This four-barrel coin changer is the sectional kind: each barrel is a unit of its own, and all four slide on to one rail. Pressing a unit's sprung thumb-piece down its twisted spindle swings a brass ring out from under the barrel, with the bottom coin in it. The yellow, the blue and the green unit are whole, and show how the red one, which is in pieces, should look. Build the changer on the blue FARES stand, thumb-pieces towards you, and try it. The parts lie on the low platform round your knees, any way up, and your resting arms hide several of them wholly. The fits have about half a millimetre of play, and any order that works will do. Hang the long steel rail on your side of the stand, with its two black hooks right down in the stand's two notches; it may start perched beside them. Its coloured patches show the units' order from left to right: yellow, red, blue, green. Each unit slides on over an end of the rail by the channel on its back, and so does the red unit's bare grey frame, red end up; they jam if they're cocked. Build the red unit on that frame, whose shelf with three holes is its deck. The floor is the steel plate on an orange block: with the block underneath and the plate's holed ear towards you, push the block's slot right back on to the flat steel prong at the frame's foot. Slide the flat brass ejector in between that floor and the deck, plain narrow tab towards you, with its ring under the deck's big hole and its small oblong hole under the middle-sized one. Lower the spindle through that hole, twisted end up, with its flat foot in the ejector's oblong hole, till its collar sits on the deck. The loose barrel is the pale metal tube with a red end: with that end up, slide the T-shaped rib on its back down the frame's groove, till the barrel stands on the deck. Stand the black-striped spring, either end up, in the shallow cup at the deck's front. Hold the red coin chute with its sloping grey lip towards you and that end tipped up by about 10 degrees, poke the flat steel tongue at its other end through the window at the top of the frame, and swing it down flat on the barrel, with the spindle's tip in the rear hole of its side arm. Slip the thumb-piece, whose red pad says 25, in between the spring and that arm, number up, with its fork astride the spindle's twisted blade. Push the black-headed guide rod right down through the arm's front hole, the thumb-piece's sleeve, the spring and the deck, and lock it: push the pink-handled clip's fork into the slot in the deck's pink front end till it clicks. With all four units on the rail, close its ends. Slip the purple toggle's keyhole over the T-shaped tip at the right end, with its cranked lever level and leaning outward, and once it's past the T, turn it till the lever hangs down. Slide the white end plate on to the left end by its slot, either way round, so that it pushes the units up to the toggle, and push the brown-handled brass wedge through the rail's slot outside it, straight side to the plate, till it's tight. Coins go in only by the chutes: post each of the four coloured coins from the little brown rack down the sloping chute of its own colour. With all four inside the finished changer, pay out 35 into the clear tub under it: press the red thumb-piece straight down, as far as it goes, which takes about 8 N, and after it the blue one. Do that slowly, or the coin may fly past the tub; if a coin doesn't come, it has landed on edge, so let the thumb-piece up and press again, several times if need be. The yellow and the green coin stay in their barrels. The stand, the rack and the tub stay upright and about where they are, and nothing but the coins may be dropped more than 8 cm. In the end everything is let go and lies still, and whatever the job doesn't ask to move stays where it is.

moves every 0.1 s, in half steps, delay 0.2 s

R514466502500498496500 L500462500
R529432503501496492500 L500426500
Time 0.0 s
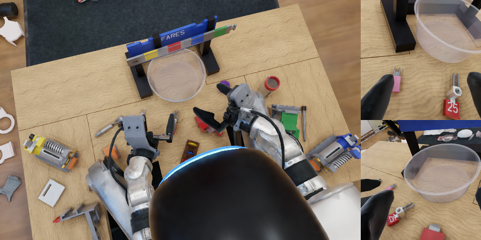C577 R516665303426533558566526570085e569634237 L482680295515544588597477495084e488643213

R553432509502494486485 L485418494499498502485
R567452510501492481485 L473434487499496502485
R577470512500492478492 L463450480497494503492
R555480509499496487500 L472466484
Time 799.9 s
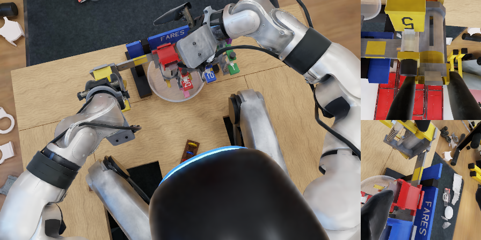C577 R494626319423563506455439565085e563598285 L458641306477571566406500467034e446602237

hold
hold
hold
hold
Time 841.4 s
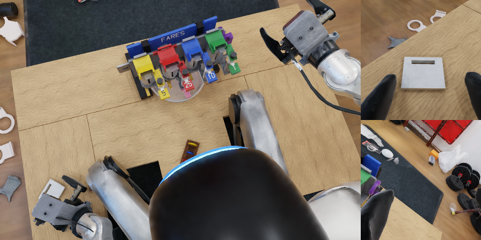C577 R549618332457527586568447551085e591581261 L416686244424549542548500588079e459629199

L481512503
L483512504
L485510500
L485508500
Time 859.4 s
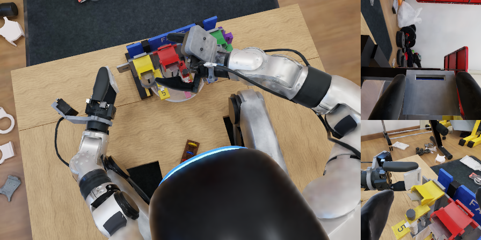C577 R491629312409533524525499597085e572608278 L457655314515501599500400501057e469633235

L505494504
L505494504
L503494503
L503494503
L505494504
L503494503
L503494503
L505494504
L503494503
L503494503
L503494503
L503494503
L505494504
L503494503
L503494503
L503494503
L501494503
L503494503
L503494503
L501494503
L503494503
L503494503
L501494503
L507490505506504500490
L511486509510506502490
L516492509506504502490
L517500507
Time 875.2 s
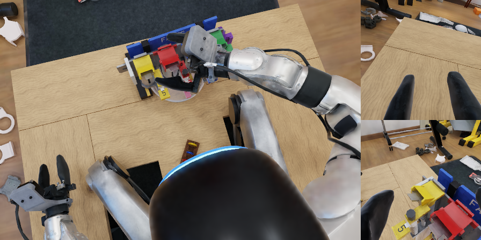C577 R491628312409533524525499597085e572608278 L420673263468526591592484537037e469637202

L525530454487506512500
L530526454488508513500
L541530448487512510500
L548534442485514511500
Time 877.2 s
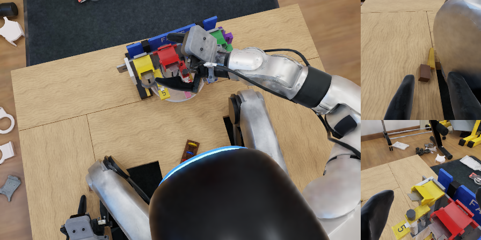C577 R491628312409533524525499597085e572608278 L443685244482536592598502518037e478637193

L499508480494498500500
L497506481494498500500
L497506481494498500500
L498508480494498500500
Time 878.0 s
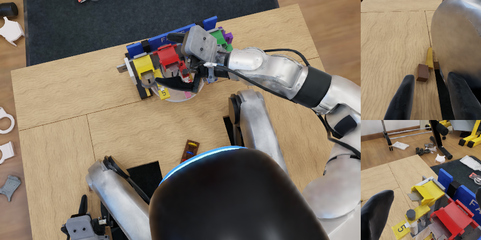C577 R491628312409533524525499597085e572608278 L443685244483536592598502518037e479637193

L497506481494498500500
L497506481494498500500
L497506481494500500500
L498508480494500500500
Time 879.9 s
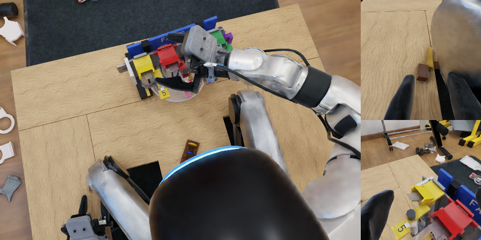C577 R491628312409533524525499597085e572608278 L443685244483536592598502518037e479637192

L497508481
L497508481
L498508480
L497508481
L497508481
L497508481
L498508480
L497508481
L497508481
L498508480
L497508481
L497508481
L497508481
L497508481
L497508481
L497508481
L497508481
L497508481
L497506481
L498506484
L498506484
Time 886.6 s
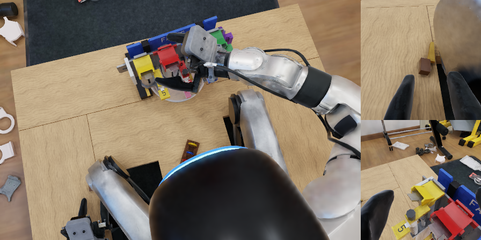C577 R491628312409533524525499597085e572608278 L443686242482538591598503518037e479636191

hold
hold
hold
hold
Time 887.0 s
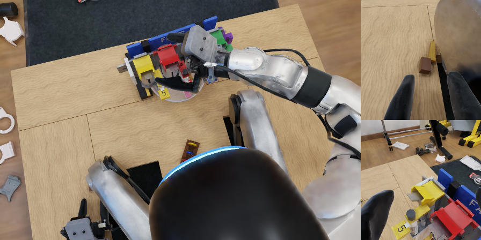C577 R491628312409533524525499597085e572608278 L443686241482539590598503518037e478637192

hold
L495506513501502498500
L488510523502506496500
L486514523500506496500
L492510510
L498510506
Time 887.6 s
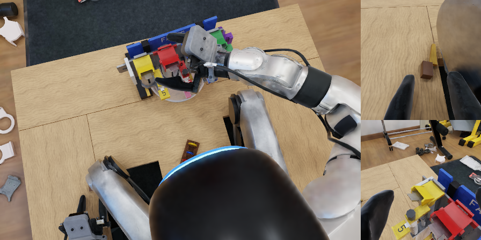C577 R491628312409533524525499597085e572608278 L441687246485538591599502515037e476637195

L498506510
L497506514
L497506512
L499508513
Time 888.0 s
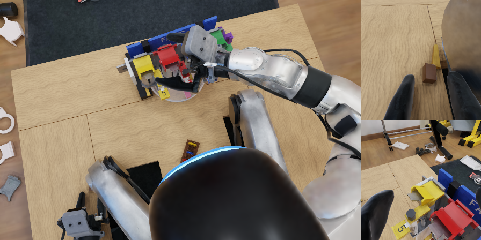C577 R491628312409533524525499597085e572608278 L440688247486539591599501515037e474638199

L499508513
L501508513
L501506509
L503502503
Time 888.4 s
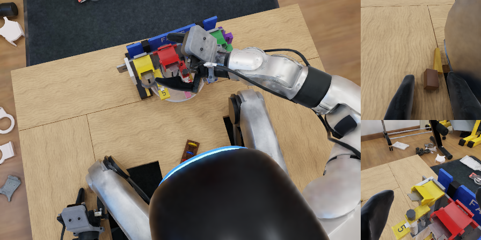C577 R491628312409533524525499597085e572608278 L440689249485539591599501516037e472638201

hold
L502498505e495500507
L503502503e494500510
Le495500511
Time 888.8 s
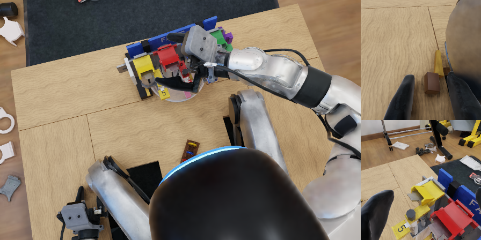C577 R491628312409533524525499597085e572608278 L440689250486539591599501515037e472638202

hold
hold
L504502502
L503502503
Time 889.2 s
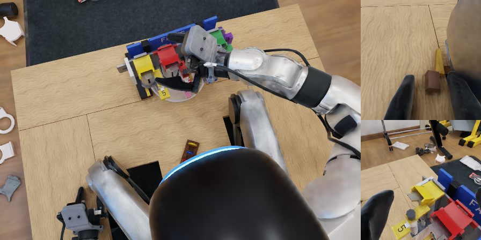C577 R491628312409533524525499597085e572608278 L439689249485539591599501516037e472638202

L503500503
L503500503
L503500503e497500507
hold
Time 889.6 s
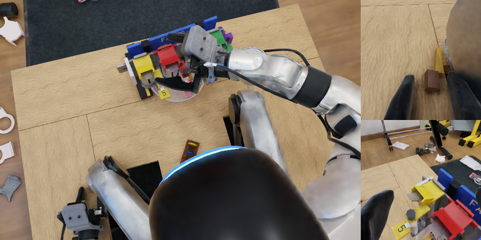C577 R491628312409533524525499597085e572608278 L440689249486539591599501515037e472638202

hold
hold
hold
hold
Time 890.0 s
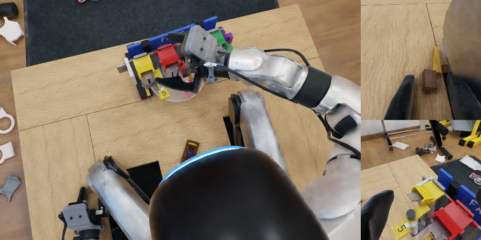C577 R491628312409533524525499597085e572608278 L440690249486539591599501515037e472638202

hold
hold
hold
L500498500500500500463
L499498502500500500463
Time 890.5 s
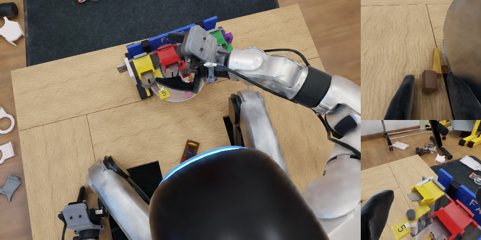C577 R491628312409533524525499597085e572608278 L440690249486539591599501515037e472638202

L499498502503502499478e495500507
L500502500501502498485e494500508
L500502496500500500485
L502500496499500502485
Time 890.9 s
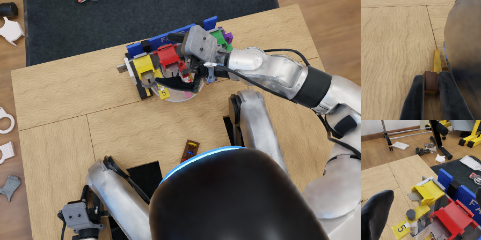C577 R491628312409533524525499597085e572608278 L439689250486538591599500515016e471638203

L505500498
L504500500
L504502502
L504504500
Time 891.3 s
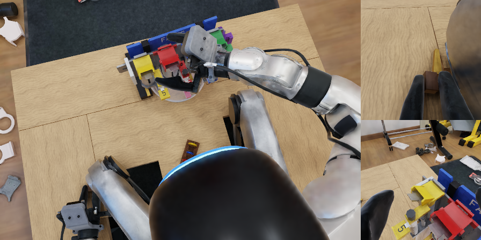C577 R491628312409533524525499597085e572608278 L439689249486538591599501515016e471638203

L505504498
L504502500
hold
hold
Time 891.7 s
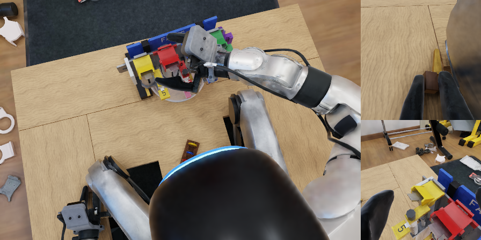C577 R491628312409533524525499597085e572608278 L439689249485538591599501515016e471638203

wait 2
R510508476488494508460 L489484495
R519516454474488515460 L473468491
R526510442469486522460 L455448493
R527496444473486524475 L443440496504502502490
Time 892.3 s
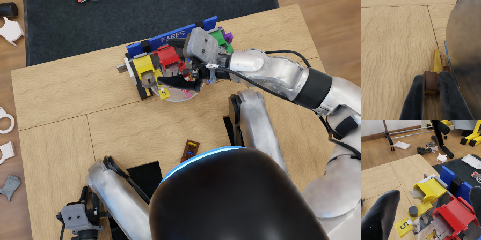C577 R494632307407532518522510597047e575609276 L437687247487540591599501514016e471637200

R522492457479488520488 L451446499
R530488454478490521500 L473450517504514510490
R540488445475490524500 L494452536506524518490
R533488457481492520500 L500464532504520517490
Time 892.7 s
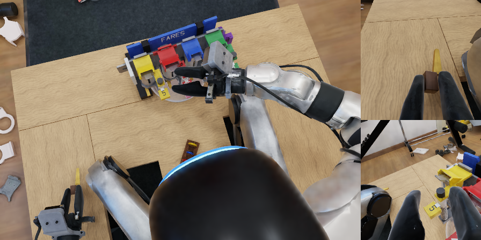C577 R498632300403524509514524596029e580610271 L431679248489538592599503511016e469635195

R534478460485492522500 L508468533504520517490
R544476455484492524500 L510468534503522519490
R552478452482494523500 L511466537503524519490
R551470454486494523500 L513466536505524519490
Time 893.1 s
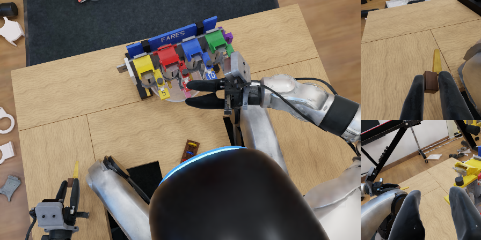C577 R506631292401513502507537592029e586608265 L432674254498536593599513497016e466634196

R556468452487496521500 L516466535505524519490
R559468451487496521500 L518464535505524519490
R537474468493498517500 L512472524503516514490
R514482486498498510500 L518468529504522517490
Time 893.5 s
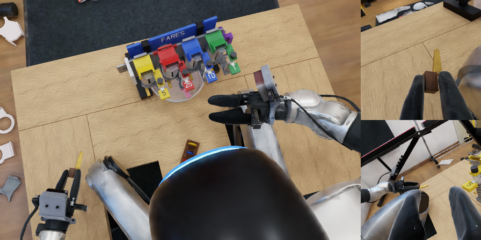C577 R517627283400502499500546589029e592604258 L434669259508535593596523484016e464633197

R502494496 L524462536506528522490
R502502496 L533458541508534527490
R502504496 L540456540508536527490
R503504497 L545458538508538527490
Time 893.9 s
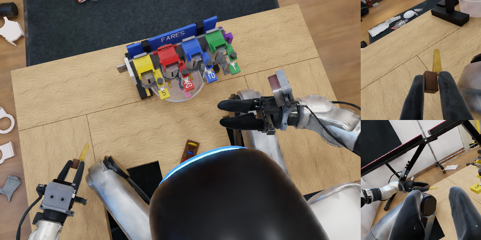C577 R518624282400498498497545589029e593602256 L439664265518535592589534470016e462632198

R503506497 L550458536508538527490
R503506497 L557458534512538524490
R503506497 L564458533514540523490
R503506497 L571458531518538520490
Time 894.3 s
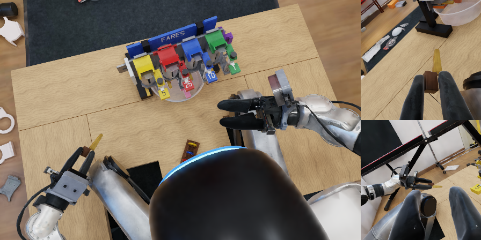C577 R518624282400497498497545589029e593602256 L449658272536535587572549451016e460631200

R503506497 L575460528519534516490
R503504497 L558468522517526511490
R501504498 L558466522520522504490
L564464522524520499490
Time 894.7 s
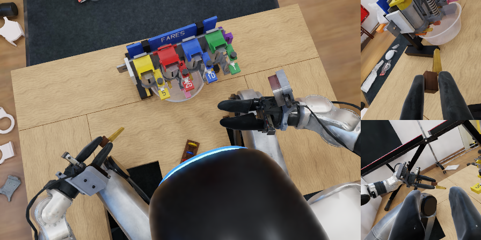C577 R519625282400497498497546589029e593602256 L460654275549532581558558443016e460632202

L571462522525520497490
L569456522526518495490
L572452519527518492490
L569454517528516490490
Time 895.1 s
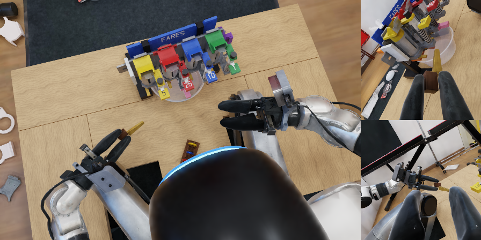C577 R519625282400498498497546589029e593602256 L471649278558522578552563443016e462634204

L570450514529516488490
L570446509528516485490
L567448506527516487490
L564444502528516485490
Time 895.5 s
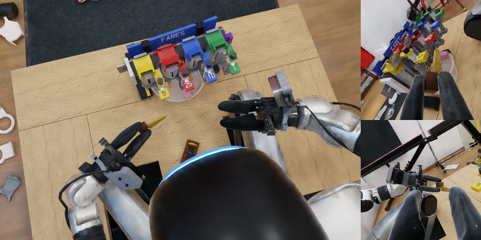C577 R519625282400498498497547588029e593602256 L485642281568504574553567448016e467637207

L563444500526514485490
L558446496524514484490
L538460496517510490490
L530466495515508491490
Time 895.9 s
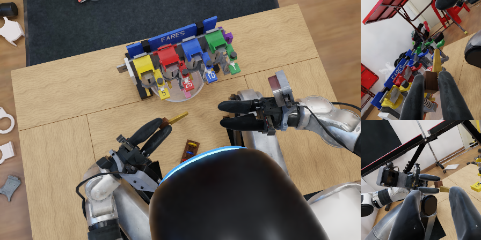C577 R519625282400498498497547588029e593602256 L494635281573491568554569452016e470639208

L528464496515508489490
L528462494515508489490
L524466495513506490490
L519468495512504492490
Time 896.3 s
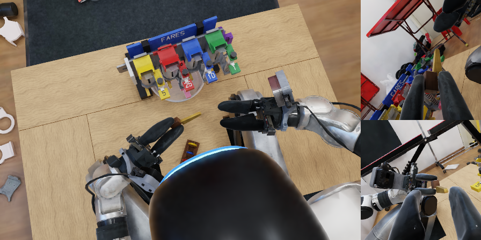C577 R519625282400498498497547588029e593602256 L499632280575484564555569453016e472640209

L517472496510504491490
L515476495509504493490
L515476495509504493490
L515474495510504491490
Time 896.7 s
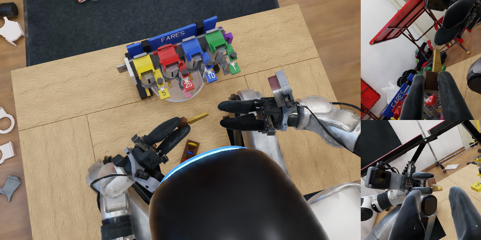C577 R519625282400498498497547588029e593602256 L502629279576479561556569454016e474640210

L512478496509504493490
L507480499507502494490
L503484499506500496490
L502486501
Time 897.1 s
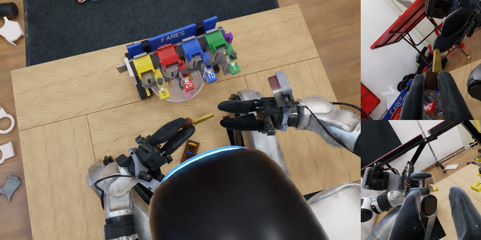C577 R519625282400498498497547588029e593602256 L503628279577476560557569455016e474641210

L502486501
L503486499
L502488501
L502486501
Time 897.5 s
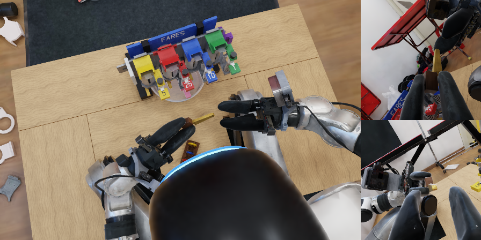C577 R519625282400498498497547588029e593602256 L503628279576475560557569455016e475641210

L502488501
L502488501
L502488501
L502488501
L502488501
L502488501
L503490499
L500494500
hold
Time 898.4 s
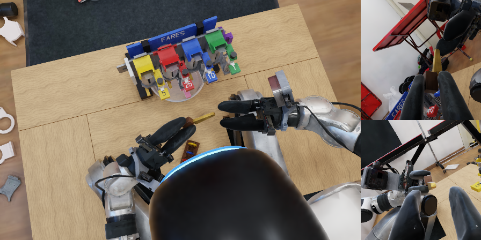C577 R519625282400498498497547588029e593602256 L504626279576474559558569456016e475641210

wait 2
R486500498507494505500
R474500496511490509500
R474504496514490508500
R480510496508494501500
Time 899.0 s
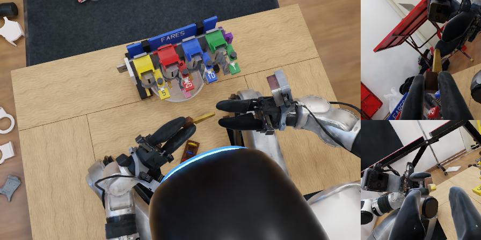C577 R516623282400493496493544590028e592604256 L504626279576473559558569457016e475641210

R484508498
R483506499501498498500
R490504498
R490502498
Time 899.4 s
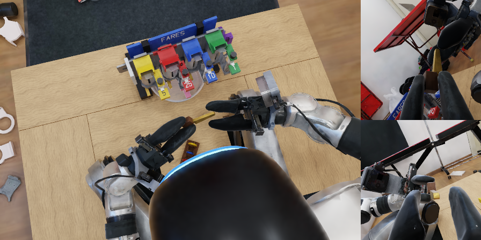C577 R512624281401492492490541591028e590609258 L504626279576473559558569457016e475641210

R487502499
R484500498
R486500497
R493500497
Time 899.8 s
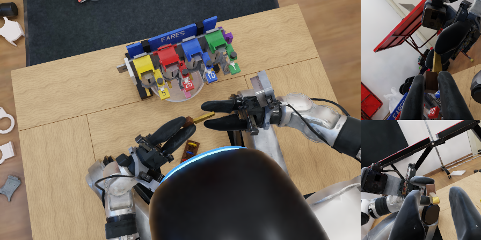C577 R510624281401492492490541591028e589609259 L504626279576473559558569457016e475641210

hold
hold
hold
R500500500502500501472
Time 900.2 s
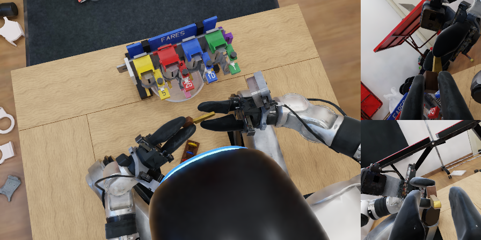C577 R509624281401492492490541591028e589610259 L504626279576473559558569457016e475641210

R500500500502500501472
R500500500502500501486
R500500500500498500495
R500500500500498500495
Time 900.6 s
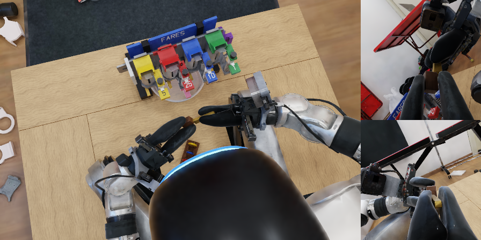C577 R509624281401492492490541591006e589610259 L504626279576473559558569457016e475641210

R500500500500500500495
hold
hold
hold
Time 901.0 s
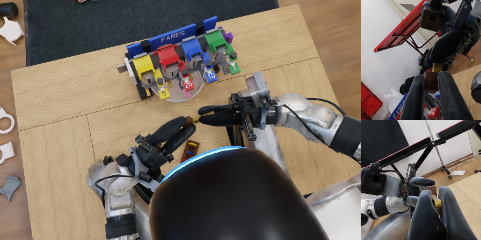C577 R509624281401492492490541591006e589610259 L504626279576473559558569457016e475641210

hold
L501502498499502502516
L500502500499502502516
L500500500500500500512
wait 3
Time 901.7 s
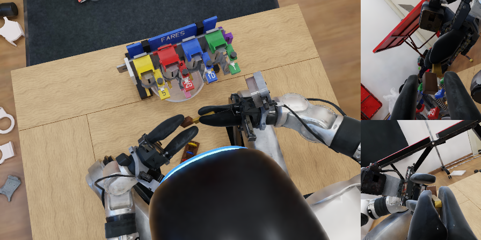C577 R509625281401492492490541591006e589610259 L504626279576473559558569456029e474641210

hold
L487506490
L479510483
L473508480
L481506488
L484506491
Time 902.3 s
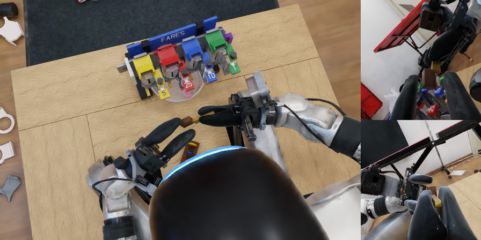C577 R509625281401492492490541591006e589610259 L501627276576473559558569457029e474640209

L484508491
L482508491
L482508491
L485508489
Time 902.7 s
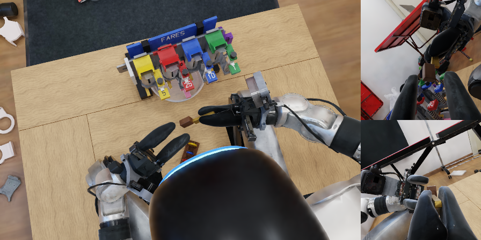C577 R509625281401492492490541591006e589610259 L499627275576473559558569457029e472640208

L483508489
L488506493
L490504498
L494504500
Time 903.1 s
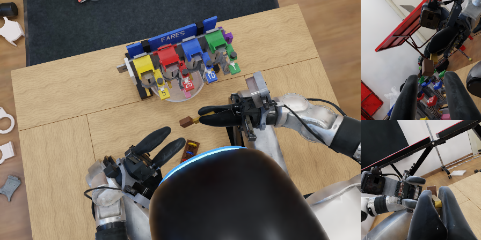C577 R509625281401492492490541591006e589610259 L497628273576473559558569457029e471639207

L496504500
L496502500
L496502500
L496504500
L496504500
L496504500
L496504500
L496502500
hold
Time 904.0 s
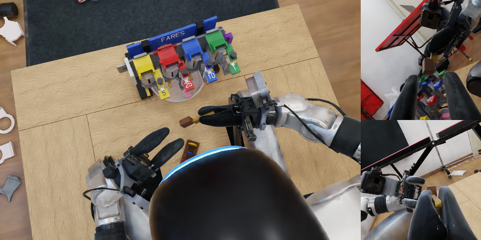C577 R509625281401492492490541591006e589610259 L497628273576473559558569457029e471639207

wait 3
R499500502e500502500
R497500507496502498495e497504501
R494500515493502497495e495508502
R490498524489504495495e491510505
